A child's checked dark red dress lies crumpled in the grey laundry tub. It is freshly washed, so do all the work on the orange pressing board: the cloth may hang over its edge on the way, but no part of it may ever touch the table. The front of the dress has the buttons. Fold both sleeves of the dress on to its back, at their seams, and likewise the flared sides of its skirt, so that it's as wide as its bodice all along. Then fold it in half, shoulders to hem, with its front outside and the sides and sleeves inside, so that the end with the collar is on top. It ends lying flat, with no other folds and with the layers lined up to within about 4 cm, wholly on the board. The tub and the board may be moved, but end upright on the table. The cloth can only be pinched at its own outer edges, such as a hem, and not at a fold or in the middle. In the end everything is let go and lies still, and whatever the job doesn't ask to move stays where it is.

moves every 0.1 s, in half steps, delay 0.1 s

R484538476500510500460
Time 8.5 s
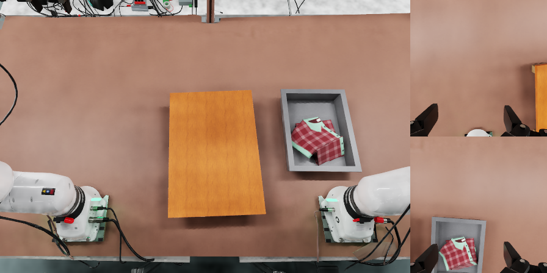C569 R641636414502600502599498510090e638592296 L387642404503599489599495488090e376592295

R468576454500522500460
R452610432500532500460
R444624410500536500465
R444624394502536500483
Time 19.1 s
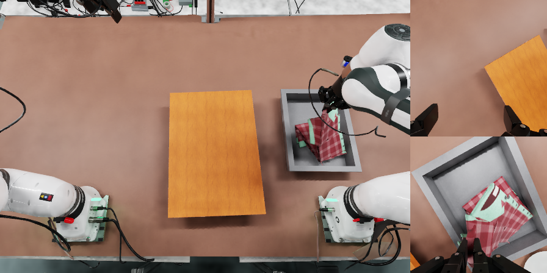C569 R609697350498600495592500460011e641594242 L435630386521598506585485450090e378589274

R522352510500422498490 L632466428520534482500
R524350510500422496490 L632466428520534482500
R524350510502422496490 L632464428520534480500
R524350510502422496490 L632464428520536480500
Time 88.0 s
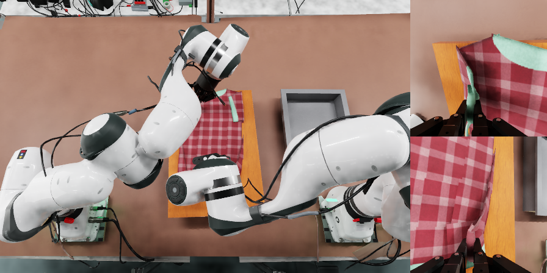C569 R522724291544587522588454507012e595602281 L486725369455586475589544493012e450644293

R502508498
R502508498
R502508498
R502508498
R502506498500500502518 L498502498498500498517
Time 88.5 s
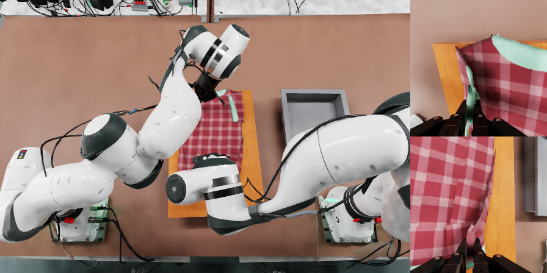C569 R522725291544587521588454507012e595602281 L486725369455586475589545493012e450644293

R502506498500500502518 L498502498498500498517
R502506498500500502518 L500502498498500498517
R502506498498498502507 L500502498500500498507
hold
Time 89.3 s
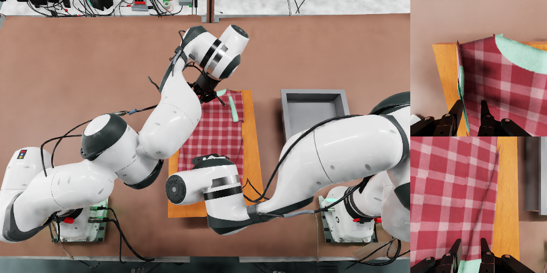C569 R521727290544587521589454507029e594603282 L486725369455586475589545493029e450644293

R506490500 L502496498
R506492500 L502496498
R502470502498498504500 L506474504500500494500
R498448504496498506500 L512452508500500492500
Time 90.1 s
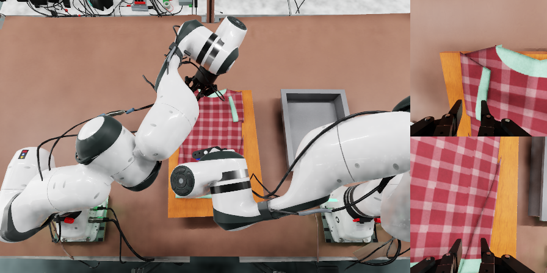C569 R520719294534592519592464512029e603597280 L487719375462591483592538495029e448639288

R582478618470490554500 L436480482524498442500
R582484626474484552500 L432496476520504442500
R560492628484472540500 L448512478514522452500
R534498628492462530500 L468518486510536462500
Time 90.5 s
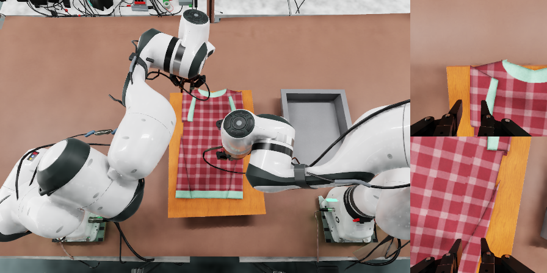C569 R529715313507600506597492523029e623590276 L479713378488599499599512497029e442625271

R508504630498454520500 L496522500508552474500
R490510632500450514500 L516518514506564480500
R480514638502448510500 L530516522506572486500
R474520644502446508500 L538514526506576486500
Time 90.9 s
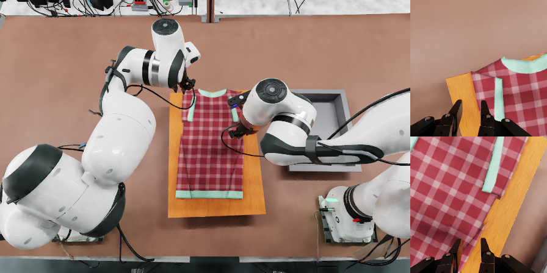C569 R535714334494600508588501548029e628589277 L475715380502600507596500472029e436617266

R466522652502444508500 L544514528506576486500
R462526658502444508500 L544514530506576486500
R462526664502444508500 L544512530506578486500
R462528666502446508500 L546510530506578486500
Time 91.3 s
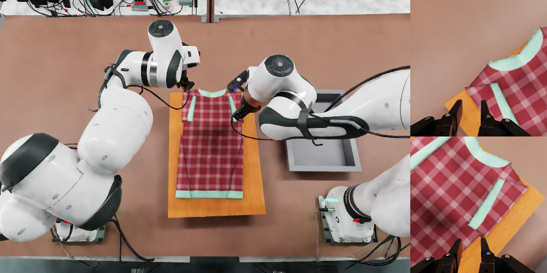C569 R535715355487599510569502573029e624591284 L477718385508599510578500437029e434614270

R462530666504446508500 L550508530504576484500
R462530664504446508500 L554506530504576484500
R460538648502452508500 L554510528504566486500
R458546632500458508500 L556514526504556486500
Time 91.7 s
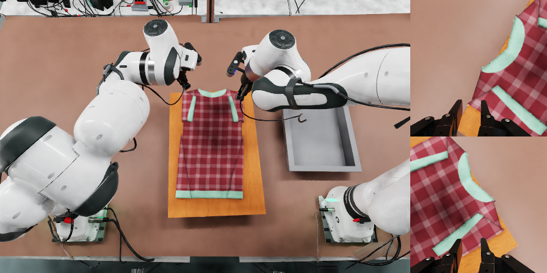C569 R534716377481598510544499590029e617595295 L479721390516598510548501412029e432613277

R456560598498470506500 L554526518502540488500
R454572570496480504500 L554538512502530490500
R452582540494490504500 L552550508500518492500
R452588524494496504500 L550558506500510494500
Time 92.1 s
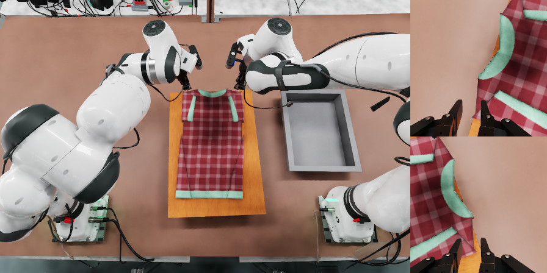C569 R532722391479597509528497596029e612600305 L482726392521597507530501405029e432613283

R458568516494500506500 L542544508500506496500
R466548514494502506500 L536530514
R472528514494502504500e474524522 L530516516
R476516514494502504500e478520516 L532508516
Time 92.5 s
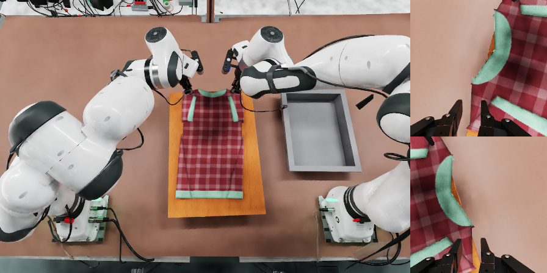C569 R530731391479597509526497597029e608604309 L484731391523597506527500404029e433615285

R478512514494502504500 L532506516
R480514512494504504500 L532506516
R482516510494502502500 L526506514
R488514508 L518506510
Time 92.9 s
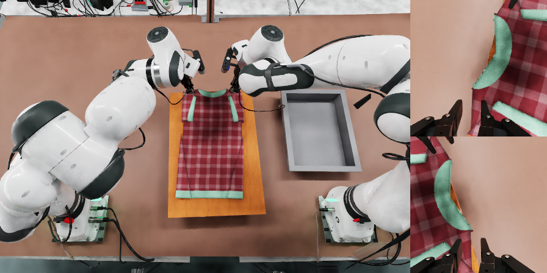C569 R528731392476597508527499596029e607605310 L486732392524597507527500404029e434616286

R492510504 L510504506
R496502502 L504502500
L500496496
R502494498 L498494494
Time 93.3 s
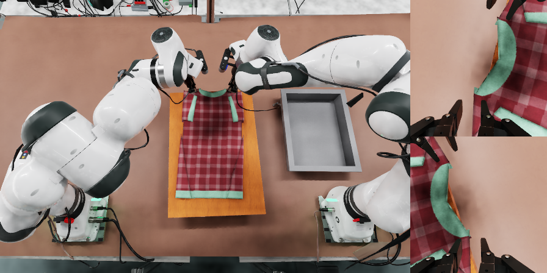C569 R526733393477597506527500596029e605607312 L488733394523597508526501403029e436618287

R504494496 L498494494
R506496496 L498494494
R506496496 L498494494
R506496496 L498494496
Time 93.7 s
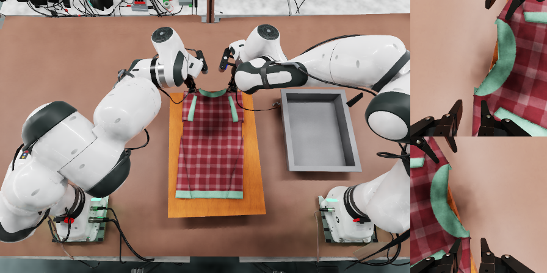C569 R526733394476597506527500596029e605607312 L488733394523597507526501403029e436618287

R504496496 L498494496
R504496496 L500494496
R504496494 L500494494
R504496494 L500494494
R504496496 L502494494
R504496494 L502496494
R504498494 L500496494
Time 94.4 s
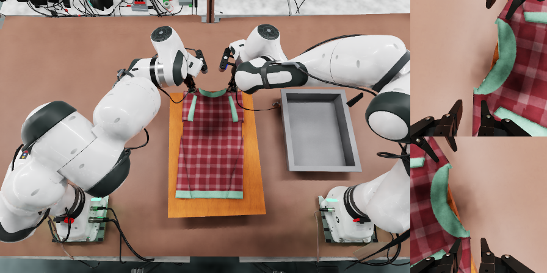C569 R526732394476597506527500596029e605607312 L488733394523597507526501403029e436618287

R504498496 L500498494
R504500496 L498500494
L496502496
L496502496
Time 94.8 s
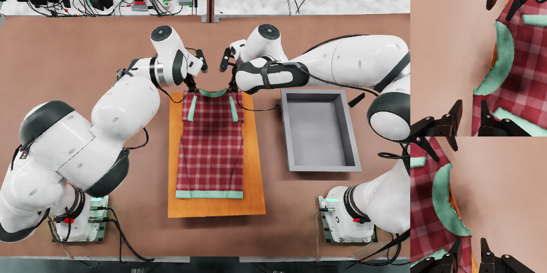C569 R527732393477597506527500596029e606606311 L488732393524597506526500403029e436618287

L496502498
hold
hold
hold
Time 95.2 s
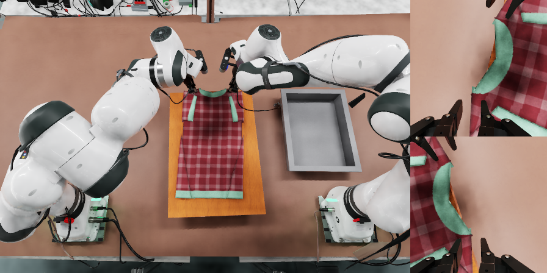C569 R527732393477597506527500596029e606606311 L488732393524597506526500403029e436617287

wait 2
R498504498500500500471 L500504498500500502471
R496508492500500500471 L502508494500500502471
R496508492500500500472 L502508494500500502473
R496508494500500500489 L500508496502500500489
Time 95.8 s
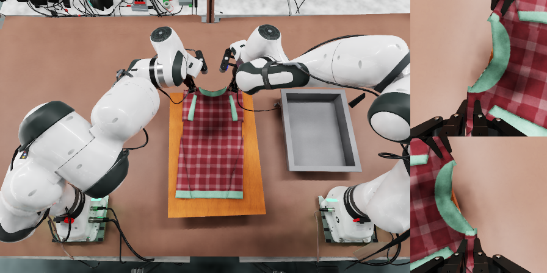C569 R527732392477597506527501596011e606606311 L488733392524597506526500403012e436617286

R494504496502502500489 L500506500502498500489
R494504498502502500489 L500504502502498500489
R494504500 L502502504
R494502500 L502502504
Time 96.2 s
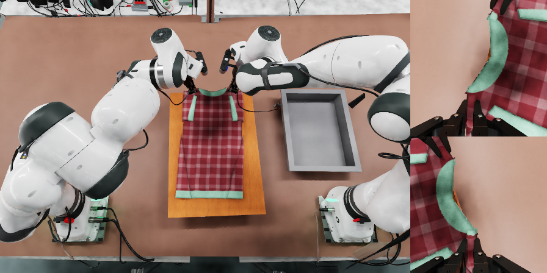C569 R527733392477597506526501596011e606606311 L488733392523597506526500403012e436617286

R496502500 L502502504
L502502502
hold
hold
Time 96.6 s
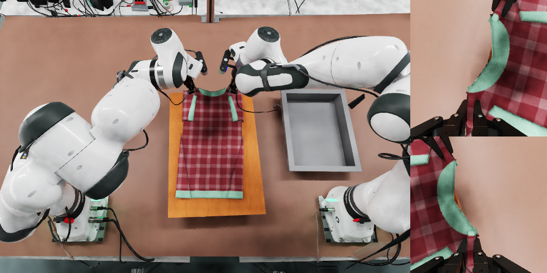C569 R526733392477597506527500596011e605606311 L488733392523597507526500403012e436617286

hold
R502502504
R502502504
R502502504
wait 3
R498472494502496508490 L502472494500504490490
R498444486502494516490 L502444486502506480490
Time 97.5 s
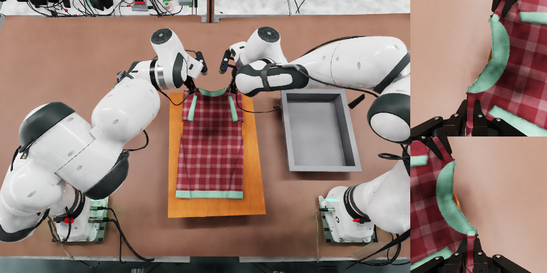C569 R526733392477597507528500596011e606606310 L488733392524597507527500404012e435617286

R498412470504490522490 L500412472502512472490
R498388454502488526490 L498388456502516468490
R500370438502486524490 L498372434502520468490
R504364426502484522490 L498366420500522470490
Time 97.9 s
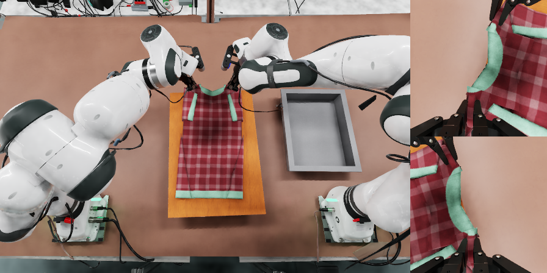C569 R525724390468595508525500597011e610602306 L489723391533594509524501403012e428610284

R508378420500484518490 L494382416500522476490
R510394418500486514490 L488402416500522482490
R512418426500488510490 L486426426500520488490
R510436436498490508490 L488442436498518492490
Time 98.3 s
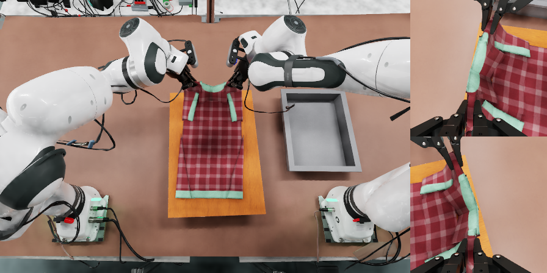C569 R524706382461592508519499598011e618595296 L489705382545589508517500401012e411598280

R508450442498490508490 L492458446498514494490
R506466458498492506490 L496472458498510494490
R504468458498492506490 L496476460500510496490
R502462448500492506490 L494472456504510500490
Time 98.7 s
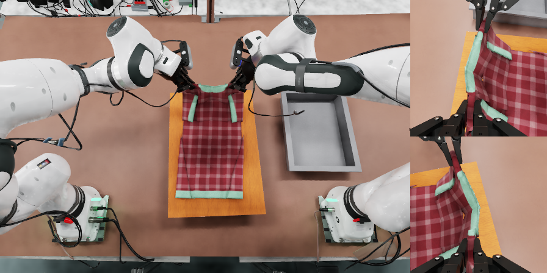C569 R525700375459591508516498599011e623592288 L488699374550587505512498401012e396592281

R500452436500490506490 L496456450508512500490
R500438408504488506490 L492440430514514502490
R500428384506486506490 L484426410522514506490
R502424362508488506490 L480420390526514508490
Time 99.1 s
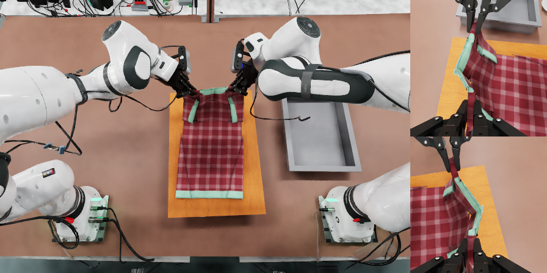C569 R524695369458590509513496599011e626590282 L490696365554584499507494400012e395592273

R504426350508490506490 L474418376530512508490
R508440344510492504490 L470430368532510506490
R510454346512494504490 L466444366532510506490
R512474348516496502490 L464466364532506504490
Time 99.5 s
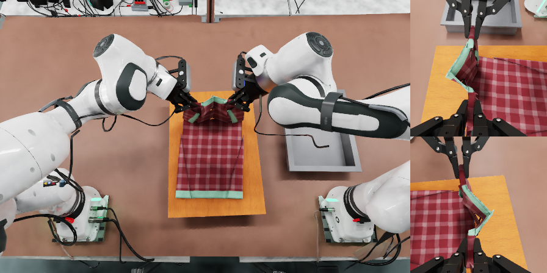C569 R522686349456589511507492599011e635589268 L491687347554584503501503400012e396596248

R512490354520498502490 L464480362532504504490
R512506358524498502490 L466496364532502502490
R514518364526500500490 L466506366532500502490
R514532372528500500490 L468520376536498502490
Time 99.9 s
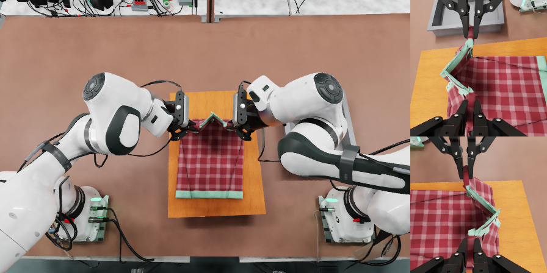C569 R521685326455587517505484599011e643591254 L490687325554584510497513401012e387608224

R516540378530500500490 L468532382538496500490
R514550388532500500490 L470544392540494500490
R514556394534502498490 L472550398540494498490
R514560406534502498490 L474550410540496498490
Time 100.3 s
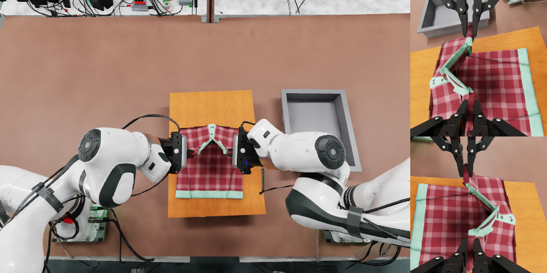C569 R521693305454585527504472596011e648595242 L488695305553582520496526403012e371622208

R512560420534502498490e502550406 L478548420540498498490
R510560438534502498490e494554404 L480548430538500498490
R506560450534502498490 L486550438538500498490
R502560460536500496490 L490552448538502498490
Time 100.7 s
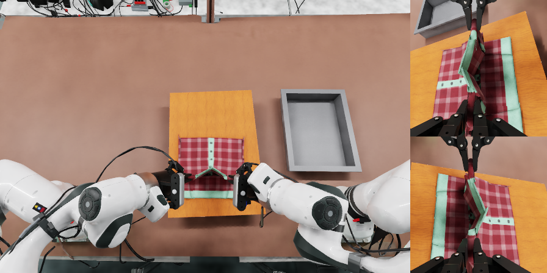C569 R522705287455581537503460592011e648600231 L486706289553579532496540409012e356637201

R500562466538500496490 L492554454538504498490
R498562474538498496490 L494556462538506500490
R492560476540496496490 L498554464538508502490
R486556478540496494490 L504554466538508504490
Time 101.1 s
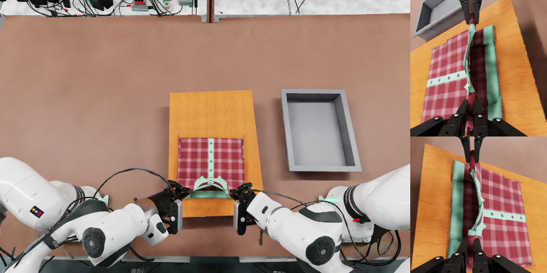C569 R524717278456577546500448585011e646609220 L483717279552574543493553416012e348648200

R480556478540494494490 L510554470538510504490
R478534492532498496490 L512532486532506502490
R480516504524500498490 L508516498522502502490
R482500512516502498490 L502510504514498504490
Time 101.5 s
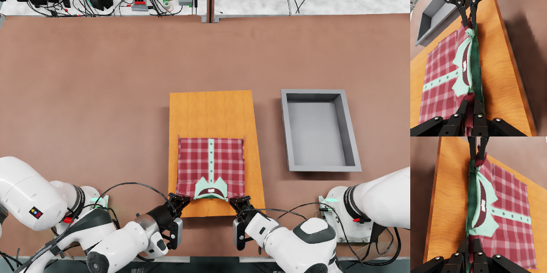C569 R524726273456571555495436577011e645619209 L484725274555567550489565424012e344657199

R484498510508504498490 L500508504508498506490
R486498508504504498490 L498506504508498506490
R486498506 L498506504506498506490
R486498506 L500506504506498506490
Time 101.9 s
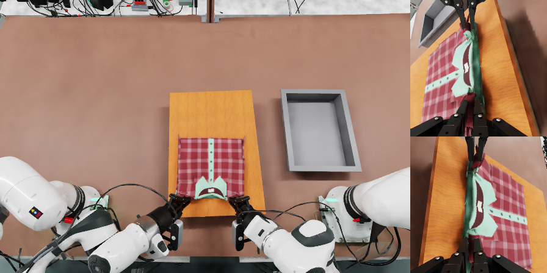C569 R523726274456569558495434575011e645622207 L484725274555566551489567426012e344660199

R490498504 L500504502
R494498502
hold
hold
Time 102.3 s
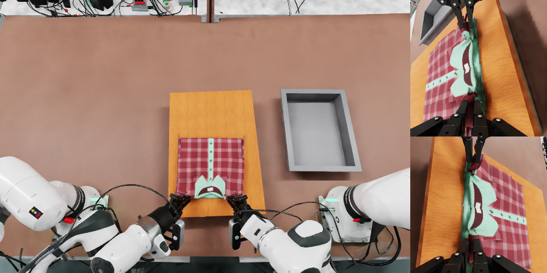C569 R522726275458569559496434575011e643622206 L484726275552566554488568428012e343663198

hold
hold
hold
hold
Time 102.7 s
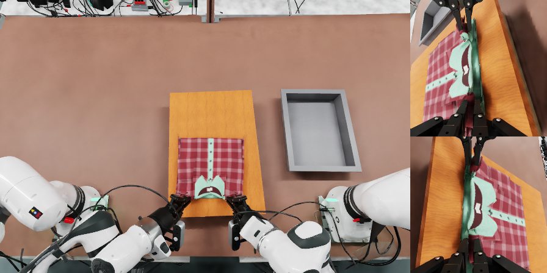C569 R521725274457568560496433574011e643623206 L484726275552566554488568428012e343664198

hold
hold
hold
hold
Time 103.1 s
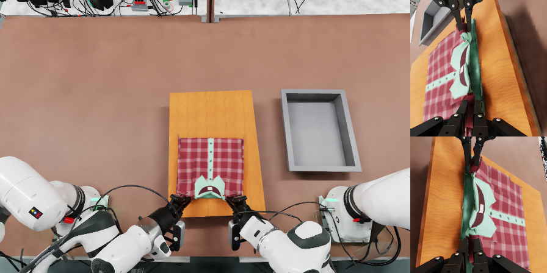C569 R521725274457568560496433574011e643623206 L484726275552566554488568428012e343664198

hold
hold
hold
hold
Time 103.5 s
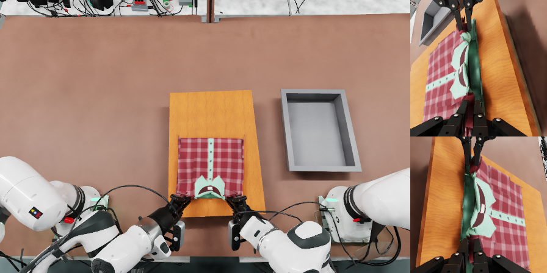C569 R521725274457568560496433574011e643623206 L484726275553566554488568428012e343665198

hold
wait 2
R504502500500498500525 L498500500498500500524
R504502500500500500525 L498500502498500500524
R502502500500500500525 L498500502498500500524
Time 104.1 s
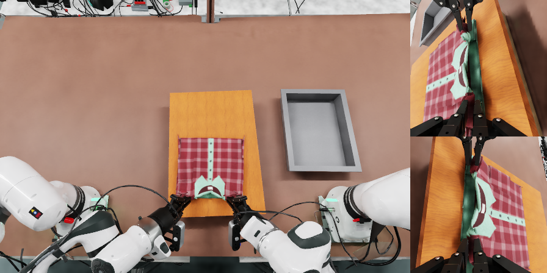C569 R521725274457568560496433574017e644623206 L485726275553566554488568428017e343664198

R500500500500500500513 L498500502498500500513
hold
hold
hold
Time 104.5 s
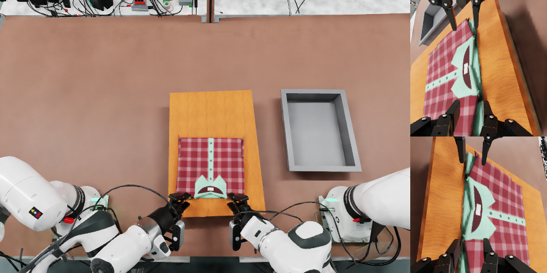C569 R522726274457568560496432574036e644623206 L484726275553566554488568428036e343664199

hold
hold
hold
hold
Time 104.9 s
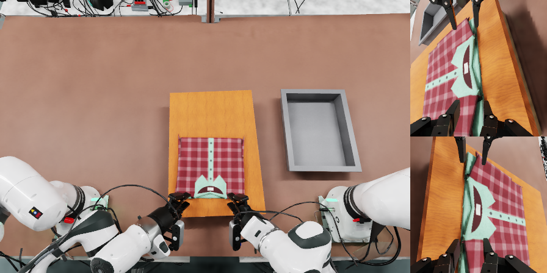C569 R522726274457568560496432574036e644623206 L484726275553566553488568428036e343663199

R508478490 L494476490
R516458478 L484454480
R520428474 L478426476
R522410474 L472412474
R516392484 L474398482
